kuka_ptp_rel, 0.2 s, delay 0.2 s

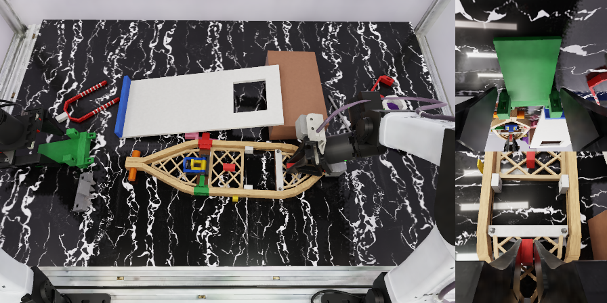R joints 1 106 55 -35 -62 -86, 298 -165 37, 2 88 -48, 100 -2 0, 13. L joints 21 113 78 -55 9 -74, 342 376 35, 5 -16 -99, 99 9 3, 75. Camera -10 -11 724, 45 -1 -89, 0 -100 1

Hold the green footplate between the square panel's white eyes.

R: GRIP(0.0)
L: PTP_REL {A1 0.01, A2 -0.10, A3 -0.12, A4 0.07, A5 0.00, A6 0.05}
L: GRIP(74.9)
